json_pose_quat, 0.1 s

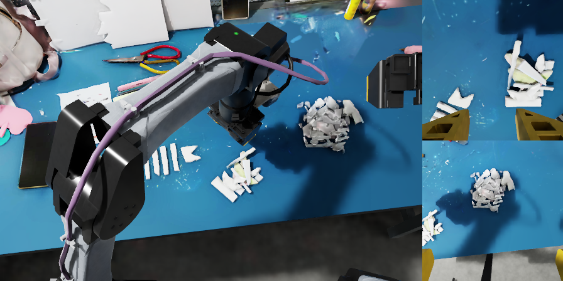R 277 -272 316, 47 2 -88, 1 -100 -2, 93. L 317 -24 121, 6 1 -100, -71 -70 -4, 32. Camera 0 -5 719, 44 4 -90, 2 -100 -3
{"right": {"position": [0.277, -0.272, 0.316], "rotation": [0.010, -0.971, -0.002, -0.240], "gripper": 0.093}, "left": {"position": [0.317, -0.024, 0.121], "rotation": [0.013, -0.923, 0.384, -0.025], "gripper": 0.032}}

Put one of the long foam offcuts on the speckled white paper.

{"left": {"position": [0.315, -0.048, 0.099], "rotation": [0.007, -0.903, 0.429, 0.001], "gripper": 0.024}}
